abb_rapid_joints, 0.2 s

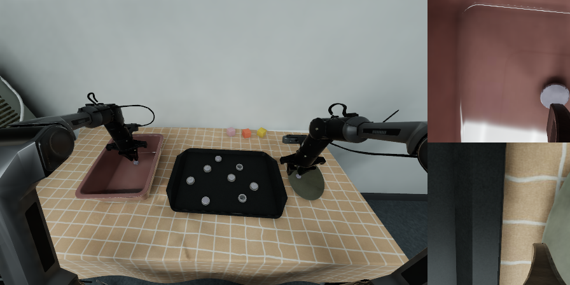R joints 0 105 -65 -1 49 3, 349 -297 55, 8 -1 -100, -2 -100 1, 35. L joints 8 123 -94 -1 62 0, 436 342 44, 5 0 -100, 10 -99 0, 13. Camera -2 13 534, 73 -1 -68, -1 -100 0
T_ROB_R: MoveAbsJ [0.4,104.8,-64.6,-0.5,48.9,3.1], vmax, fine, tool0;
T_ROB_R: g_MoveTo 35.0;
T_ROB_L: MoveAbsJ [8.4,123.3,-93.8,-1.1,62.0,-0.1], vmax, fine, tool0;
T_ROB_L: g_MoveTo 13.2;

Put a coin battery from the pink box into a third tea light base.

T_ROB_R: MoveAbsJ [-2.6,105.8,-65.7,-0.3,49.9,2.0], vmax, fine, tool0;
T_ROB_R: g_MoveTo 35.2;
T_ROB_L: MoveAbsJ [8.3,121.9,-93.6,-1.1,62.5,-0.3], vmax, fine, tool0;
T_ROB_L: g_MoveTo 12.5;
